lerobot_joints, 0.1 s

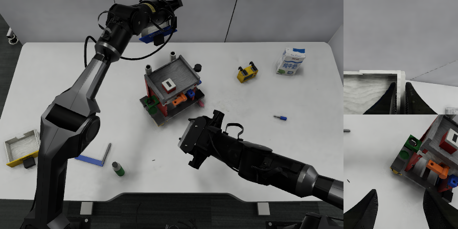R joints 56 77 -43 -41 14 17, 244 -22 196, 54 54 -64, 84 -43 35, 48. L joints -24 130 -134 -7 41 -29, 588 36 269, 72 -41 -56, -4 -84 55, 7. Camera -14 16 840, 43 1 -90, 2 -100 0
{"right_j1.pos": 55.7, "right_j2.pos": 76.5, "right_j3.pos": -43.4, "right_j4.pos": -40.7, "right_j5.pos": 14.5, "right_j6.pos": 16.7, "right_grip.pos": 48, "left_j1.pos": -23.7, "left_j2.pos": 130.2, "left_j3.pos": -134.2, "left_j4.pos": -7.1, "left_j5.pos": 41.3, "left_j6.pos": -28.7, "left_grip.pos": 7}

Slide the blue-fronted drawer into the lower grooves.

{"right_j1.pos": 59.4, "right_j2.pos": 74.6, "right_j3.pos": -41.5, "right_j4.pos": -40.5, "right_j5.pos": 21.6, "right_j6.pos": 21.9, "right_grip.pos": 48, "left_j1.pos": -25.7, "left_j2.pos": 129.1, "left_j3.pos": -138.8, "left_j4.pos": -7.8, "left_j5.pos": 43.2, "left_j6.pos": -34.9, "left_grip.pos": 0}
